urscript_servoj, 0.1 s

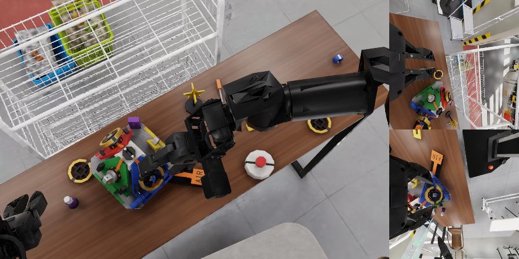R joints -66 -48 88 -109 20 -13 46, 403 9 169, 10 57 -81, 22 79 58, 75. L joints -88 82 -101 -124 110 31 32, 483 267 224, 63 -21 -75, -23 -97 7, 19. Camera 152 51 1089, 31 -18 -93, -51 -86 0
servoj([-1.1561, -0.8291, 1.5333, -1.9080, 0.3536, -0.2309, 0.7963]) # right
rq_move(60) # right
servoj([-1.5284, 1.4315, -1.7583, -2.1626, 1.9164, 0.5338, 0.5560]) # left
rq_move(205) # left

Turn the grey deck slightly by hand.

servoj([-1.1804, -0.9164, 1.5040, -1.9726, 0.2883, -0.2173, 0.8374]) # right
rq_move(56) # right
servoj([-1.5376, 1.3743, -1.7580, -2.0440, 1.8446, 0.6210, 0.3519]) # left
rq_move(255) # left
